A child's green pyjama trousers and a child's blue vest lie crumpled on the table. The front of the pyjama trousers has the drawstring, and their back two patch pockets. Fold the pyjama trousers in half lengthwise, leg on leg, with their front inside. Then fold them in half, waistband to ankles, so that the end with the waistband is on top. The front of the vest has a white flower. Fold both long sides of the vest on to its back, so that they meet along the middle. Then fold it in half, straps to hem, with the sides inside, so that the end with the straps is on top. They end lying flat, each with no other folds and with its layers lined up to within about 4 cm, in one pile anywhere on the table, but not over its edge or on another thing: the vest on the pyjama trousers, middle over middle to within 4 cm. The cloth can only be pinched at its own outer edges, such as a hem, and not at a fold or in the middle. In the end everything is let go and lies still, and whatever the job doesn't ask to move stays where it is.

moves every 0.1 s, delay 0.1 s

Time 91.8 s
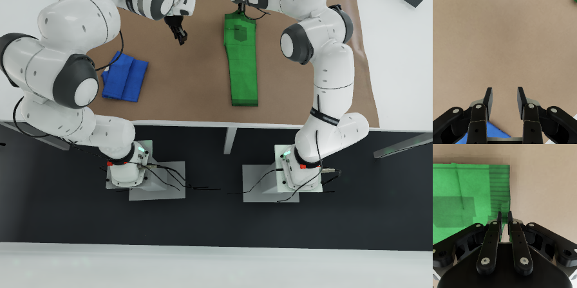C574 R532750496498599511499488599011e578655380 L461721426505600500556497417036e407620323

R499478540509498498490 L456497470507509496500
R500473527508498498490 L465498474506507496500
R501464512507498498490 L470498475505507496500
R502460501506499498490 L473498476505507495500
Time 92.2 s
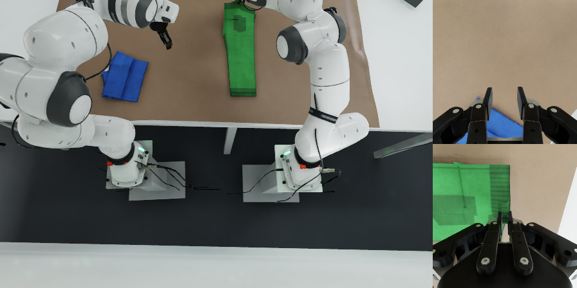C574 R531744506498598520499480598011e577660383 L448721420507600501547498412036e404620311

R503455493506499498490 L474498476505507495500
R504467491505500498490 L480498480505505496500
R505468485505500498490 L480498480505505496500
R506469481505500498490 L480498479505506495500
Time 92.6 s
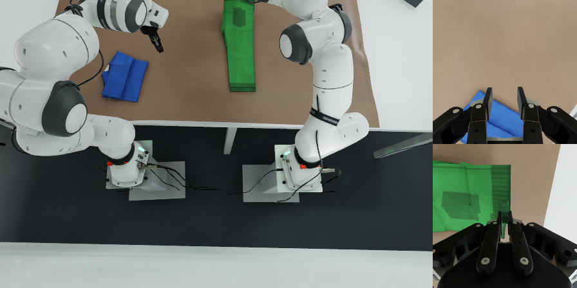C574 R530731506498597525498475597011e578654379 L441721417509600502540498409036e402620305

R506465478505500498490 L477499477505506494500
R507474481504500498490 L482499480504504495500
R507473476504501498490 L481498478504505495500
R507474472505501498490 L480498477504506495500
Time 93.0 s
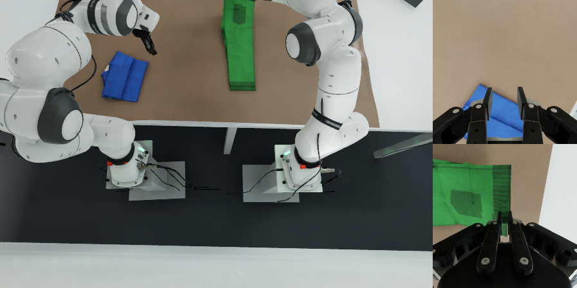C574 R530721500498596529498471596011e579645372 L435721414511599502535498406036e400621300

R506474470505501498490 L478498475504507494500
R506472464505500498490 L471499471504508493500
R506471461505500498490 L467499467504510493500
R507470459505500498490 L464500464504510493500
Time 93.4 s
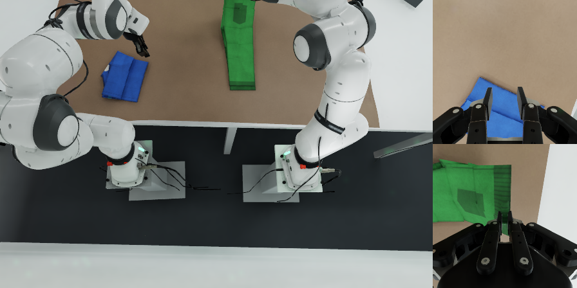C574 R530714494498595532499468595011e581637365 L428721411514599503529499404036e398622296

R507470459506501498490 L464501463504511493500
R507470459506501498490 L463502463504511493500
R506471459506500498490 L462503464504511494500
R505474458506500499490 L462504465504511494500
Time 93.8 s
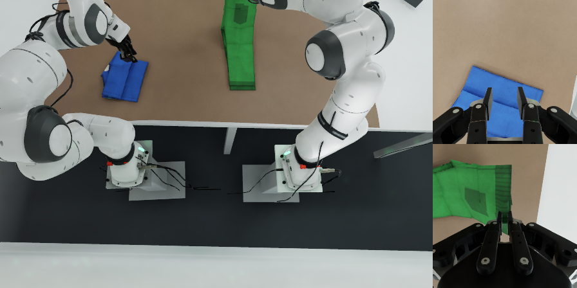C574 R530704481499593537500463593011e586627351 L415721404521598501517498401036e393626287

R505476457506500499490 L462505466504511494500
R505481455506500499490 L462506466503510494500
R504486453506500499490 L463506466503510494500
R503491451506500499490 L464507467503510494500
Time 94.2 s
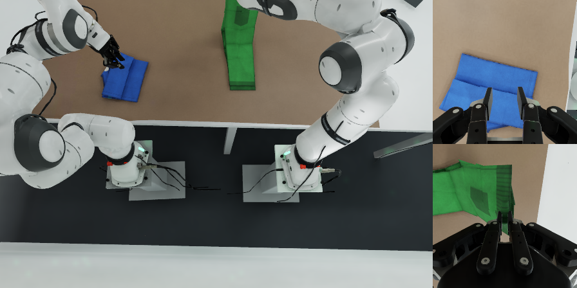C574 R531697468499591541501459591011e590621339 L403722396526597499506497400036e389629280

R503495450506500498490 L465508467504509494500
R503498450506500498490 L466509468504509494500
R503498451507500499490 L467510468503509493500
R503498451507500499490 L468510468503509493500
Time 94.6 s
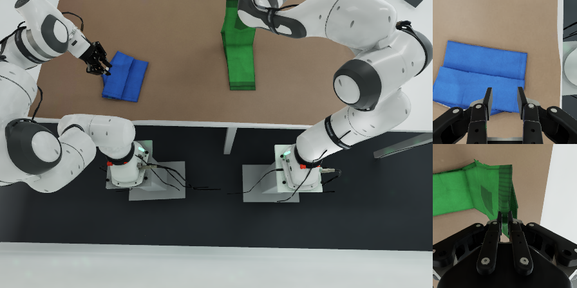C574 R531696453500590545502455589011e595618326 L390723389531595496497497400036e388631277

R504497451507500499490 L469510470503509493500
R504499452507499499490 L481507478503507495500
R504501453507499499490 L492503486503504496500
R503506455507500499490 L501500492503503498500
